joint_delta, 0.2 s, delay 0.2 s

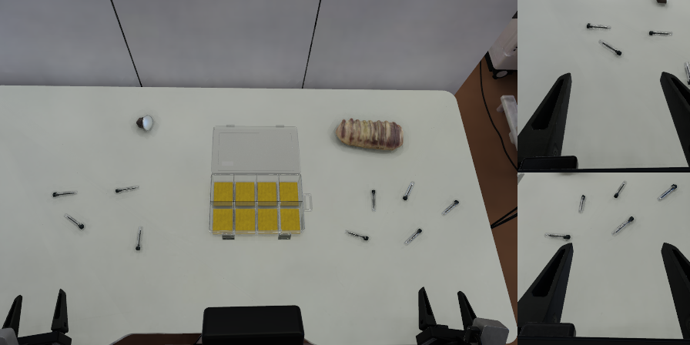R joints -1 13 -10 10 -2 11, 127 -338 117, 97 -6 -24, -10 -98 -16, 70. L joints 2 8 -5 5 5 -7, 127 351 103, 98 11 -18, 13 -99 10, 71. Camera 11 8 850, 43 -4 -90, -1 -100 4

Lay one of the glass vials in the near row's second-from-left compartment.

R590931218689499621499 L482678356601513505499
